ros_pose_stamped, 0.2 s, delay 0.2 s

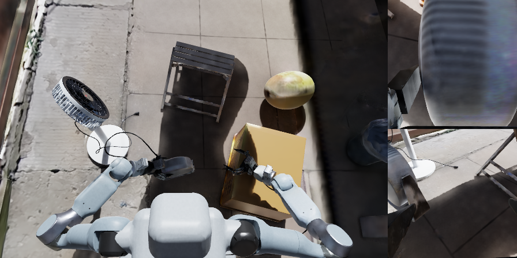R 373 -255 350, 54 77 -35, 81 -58 -4, 101. L 333 40 301, 18 -74 -65, -97 -25 2, 77. Camera 11 5 1749, 34 -6 -94, -2 -100 5
right_pose: {position: {x: 0.3735, y: -0.2554, z: 0.3503}, orientation: {x: -0.736, y: -0.364, z: -0.500, w: 0.274}}
right_gripper: {position: 0.1014}
left_pose: {position: {x: 0.3326, y: 0.0398, z: 0.3005}, orientation: {x: 0.720, y: -0.554, z: 0.325, w: 0.262}}
left_gripper: {position: 0.0774}

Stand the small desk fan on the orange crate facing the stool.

right_pose: {position: {x: 0.3404, y: -0.2229, z: 0.3435}, orientation: {x: -0.655, y: -0.446, z: -0.498, w: 0.352}}
left_pose: {position: {x: 0.3607, y: -0.0353, z: 0.3262}, orientation: {x: 0.608, y: -0.677, z: 0.278, w: 0.308}}
left_gripper: {position: 0.0364}
